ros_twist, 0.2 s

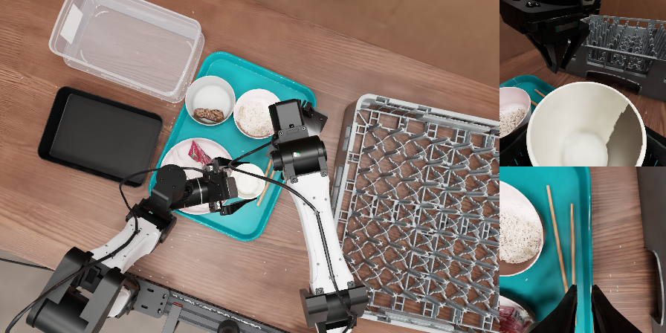R 435 -5 113, 16 -4 -99, -10 -99 2, 16. L 334 69 119, 50 -82 -28, -85 -52 2, 74. Camera 318 55 1034, 5 2 -100, 34 -94 0

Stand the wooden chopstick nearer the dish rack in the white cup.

right_twist: {linear: {x: 0.009, y: 0.007, z: -0.114}, angular: {x: 0.02, y: 0.09, z: -0.01}}
right_gripper: {position: 0.015}
left_twist: {linear: {x: -0.003, y: 0.130, z: 0.011}, angular: {x: 0.04, y: 0.06, z: -0.05}}
left_gripper: {position: 0.070}
